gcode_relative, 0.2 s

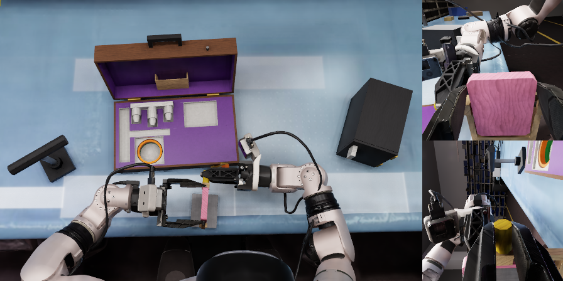R 254 43 106, 6 100 -3, 4 -3 -100, 14. L 190 58 129, -5 -99 -10, -100 5 0, 66. Camera 98 33 940, 27 0 -96, 0 -100 0

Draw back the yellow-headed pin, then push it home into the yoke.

T1 G91 G1 X3.6 Y-1.0 Z0.8 A0.0 B-0.1 C-0.6 S0.0
T2 G91 G1 X0.0 Y0.0 Z0.0 A0.0 B0.0 C0.0 S24.4
